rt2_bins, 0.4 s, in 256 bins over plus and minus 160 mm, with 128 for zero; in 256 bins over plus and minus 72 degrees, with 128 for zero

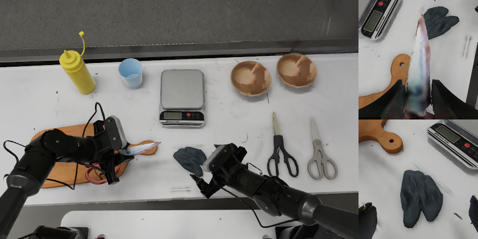R 198 -70 85, 49 56 -67, 75 -67 -1, 99. L 214 142 137, 20 -55 -81, -95 -32 -2, 27. Camera -3 -4 863, 39 1 -92, -1 -100 -1

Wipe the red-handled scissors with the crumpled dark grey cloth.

0 128 128 128 128 128 128 0 128 128 128 128 128 128 255
